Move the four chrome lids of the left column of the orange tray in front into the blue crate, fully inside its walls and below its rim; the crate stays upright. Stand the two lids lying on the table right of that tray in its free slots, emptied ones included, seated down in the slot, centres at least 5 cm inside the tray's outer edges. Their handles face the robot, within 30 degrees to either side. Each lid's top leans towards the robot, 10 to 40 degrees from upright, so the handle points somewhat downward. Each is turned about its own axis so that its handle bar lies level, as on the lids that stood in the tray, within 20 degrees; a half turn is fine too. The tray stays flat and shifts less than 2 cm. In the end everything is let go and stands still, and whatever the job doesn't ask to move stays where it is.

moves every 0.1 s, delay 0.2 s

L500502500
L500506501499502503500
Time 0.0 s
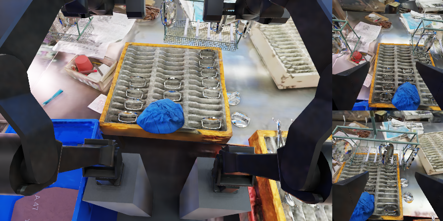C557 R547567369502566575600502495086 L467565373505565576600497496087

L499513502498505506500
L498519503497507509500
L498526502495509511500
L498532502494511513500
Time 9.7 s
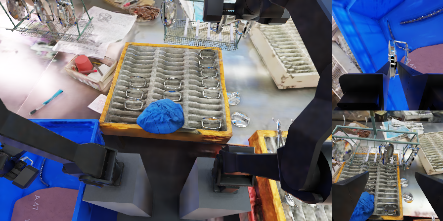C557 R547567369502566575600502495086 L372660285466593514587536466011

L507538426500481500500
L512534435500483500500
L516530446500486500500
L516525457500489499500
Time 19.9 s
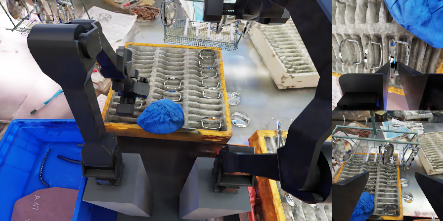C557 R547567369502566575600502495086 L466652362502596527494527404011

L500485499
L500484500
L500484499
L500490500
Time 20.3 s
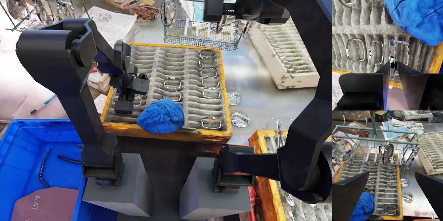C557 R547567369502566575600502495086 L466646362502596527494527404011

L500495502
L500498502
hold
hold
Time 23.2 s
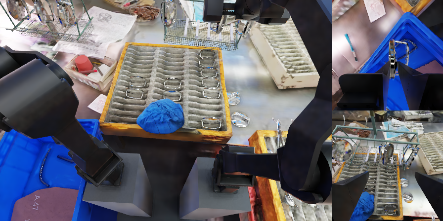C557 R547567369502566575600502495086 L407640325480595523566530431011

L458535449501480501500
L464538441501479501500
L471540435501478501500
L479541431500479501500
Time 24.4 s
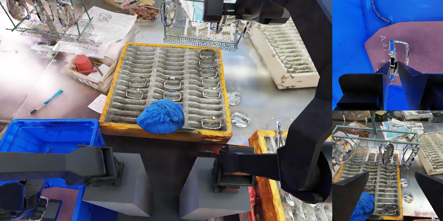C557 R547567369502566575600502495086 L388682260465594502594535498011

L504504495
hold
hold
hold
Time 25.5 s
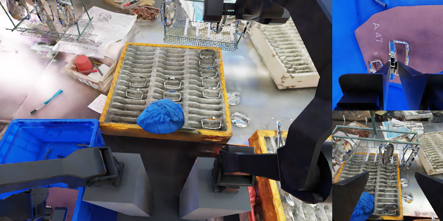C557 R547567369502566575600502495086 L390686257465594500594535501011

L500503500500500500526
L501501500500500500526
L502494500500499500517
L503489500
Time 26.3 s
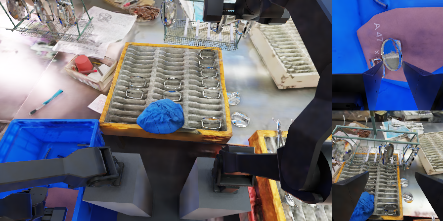C557 R547567369502566575600502495086 L390683256464593500593536502036

hold
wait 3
L499499503501501500500
L496496510501504500500
L491492519500507500500
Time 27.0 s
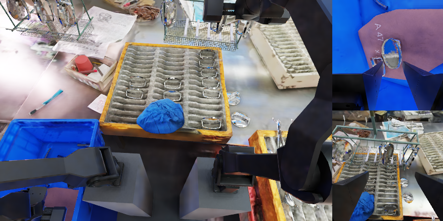C557 R547567369502566575600502495086 L391682257465594500594535502036

L487489529500510499500
L487486539500513499500
L486483548500515499500
L490481556500517499500
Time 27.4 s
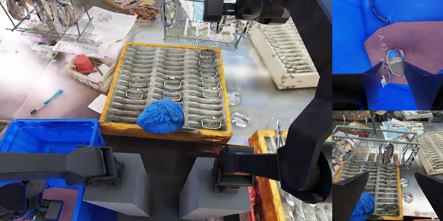C557 R547567369502566575600502495086 L387678267466594505593535489036

L494478562500519499500
L500476567500521499500
L508476570500522499500
L517476571500522499500
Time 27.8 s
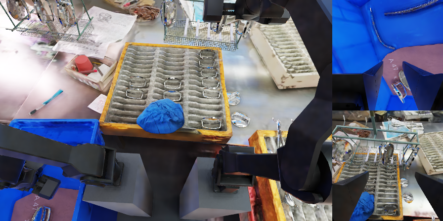C557 R547567369502566575600502495086 L386669291469594514587534465036

L524475570499523499500
L531475567499523499500
L537476561499522499500
L541477554500521499500
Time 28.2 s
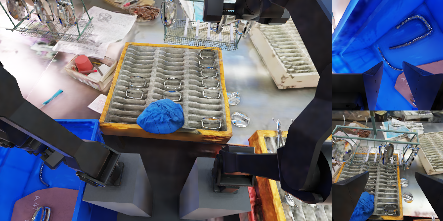C557 R547567369502566575600502495086 L396659318477595522572532438036

L544479546499520499500
L544481537499518500500
L542483530500517500500
L537486523500514500500
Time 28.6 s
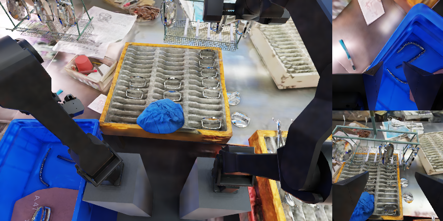C557 R547567369502566575600502495086 L413651336484595526552531420036

L531488517499511500500
L523491511499508500500
L513495505500505500500
L505498502
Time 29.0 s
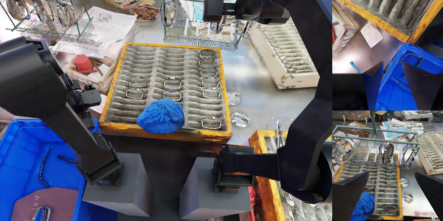C557 R547567369502566575600502495086 L426646342489595528538530413036

hold
hold
hold
hold
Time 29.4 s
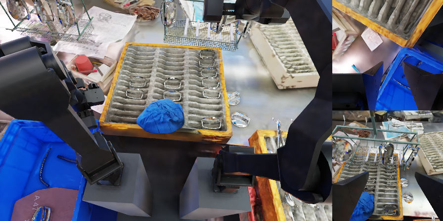C557 R547567369502566575600502495086 L427645343489595528537531412036

L502500506500502500500
L510500521500507500500
L523500541500513500500
L538501556501518501500
L550503561501521501500
L561506558500522501500
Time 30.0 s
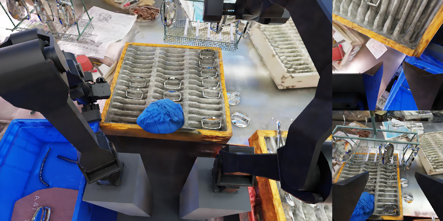C557 R547567369502566575600502495086 L437646356494595530522531407036

L564506550501520500500
L557506536501516500500
L537505521500510500500
L516503508500504500500
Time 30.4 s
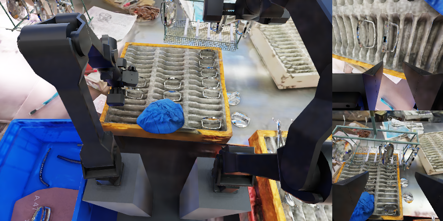C557 R547567369502566575600502495086 L461648374502595532496532405036

L502500502
hold
hold
hold
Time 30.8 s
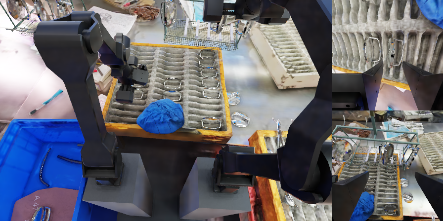C557 R547567369502566575600502495086 L465649376503595532492532405036

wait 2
L500505502500501500500
L500509503500502500500
L500511505500502500500
L501511505501503500500
L501512505501503500500
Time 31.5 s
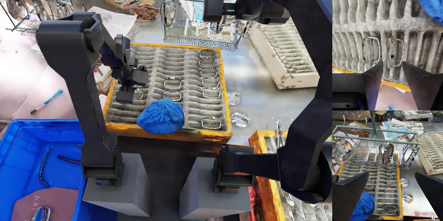C557 R547567369502566575600502495086 L465651377503595531491532406036

L501512504
L501512504500502500500
L500512504500503500500
L500509503
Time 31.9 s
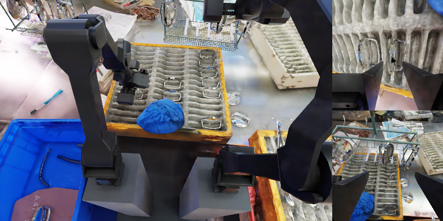C557 R547567369502566575600502495086 L465656379504595532488532406036

L501505502
L501502502500500500494
L500501501500500500494
L500500500500500500488
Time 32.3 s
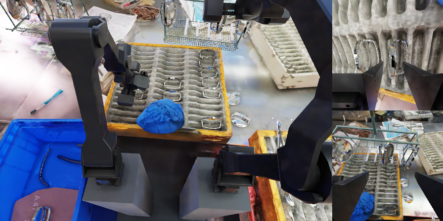C557 R547567369502566575600502495086 L465659379505595532486532406032

L500500500500500500488
L500500500500500500488
L500500500500500500492
L499500500500500500495
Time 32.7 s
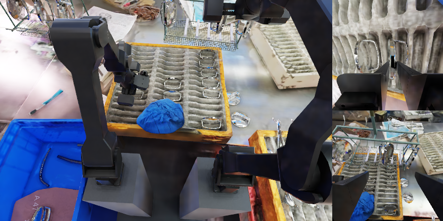C557 R547567369502566575600502495086 L465659380505595532486532406014

L500500500500500500493
L500500499500500500493
L500500500500500500495
L500500500500500500504
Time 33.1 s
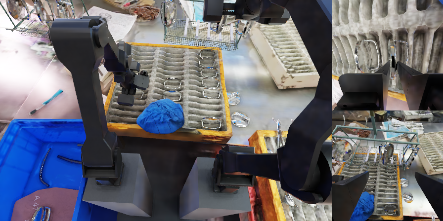C557 R547567369502566575600502495086 L465659380505595532486533406011

L500494500
L500489497
L500486496
L500485497
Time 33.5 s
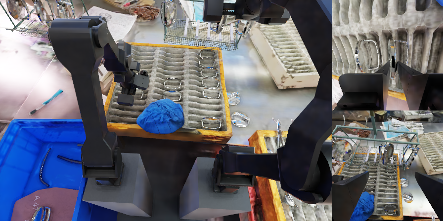C557 R547567369502566575600502495086 L465657379505595532486532406011

L499485497
L500485497
L500485497
L500485497
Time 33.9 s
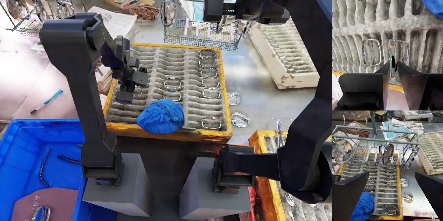C557 R547567369502566575600502495086 L465651378505595532486532406011

L500484498
L500484498
L500491499
L500497500
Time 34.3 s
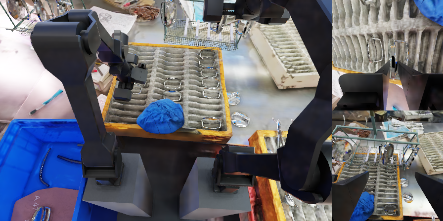C557 R547567369502566575600502495086 L465645377505595532486532406011

hold
hold
L496499500500499500500
L485498498500495500500
L467495496501490500500
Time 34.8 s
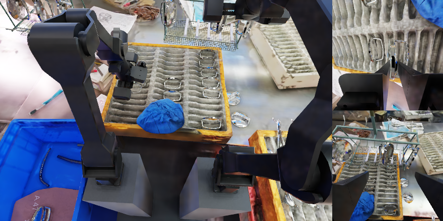C557 R547567369502566575600502495086 L464645377505595532487532406011

L451493490501485500500
L438493483501481500500
L431492477502478500500
L427491468502476501500
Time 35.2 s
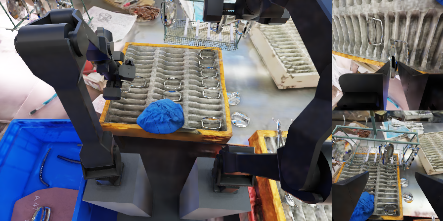C557 R547567369502566575600502495086 L447642374499594533505533406011

L426490459501475501500
L429490452501474501500
L434491446501474501500
L443491443502475501500
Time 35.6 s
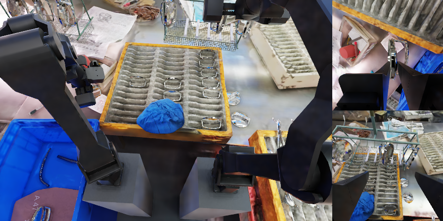C557 R547567369502566575600502495086 L418639361486594533536535414011

L452492444501477501500
L462494447501480501500
L472494455501483501500
L481496465500487501500
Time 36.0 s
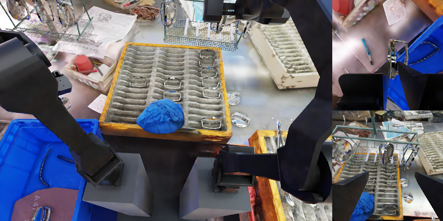C557 R547567369502566575600502495086 L397636340475593528561537430011

L489497480500492501500
L496499492500497501500
L499500498
hold
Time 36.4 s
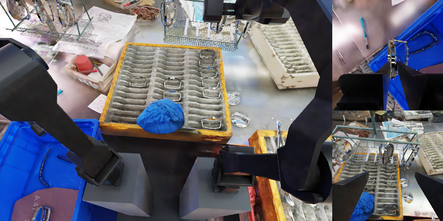C557 R547567369502566575600502495086 L391634331471592525569538439011

hold
hold
L496503496500498500500
L485513486500494500500
L473527470500488499500
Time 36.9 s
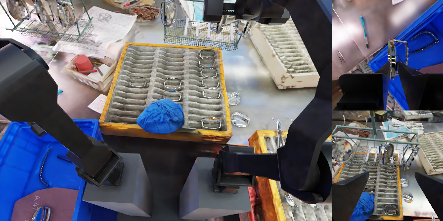C557 R547567369502566575600502495086 L391635331471592525569539439011

L465541452499482499500
L464551436499478499500
L471558424500475499500
L482561418500474499500
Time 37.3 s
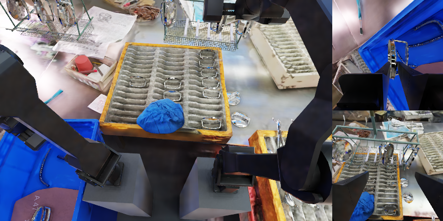C557 R547567369502566575600502495086 L378650315467593518582537456011

L494560417500474498500
L505555423500476498500
L513547434500480499500
L516536451500484500500
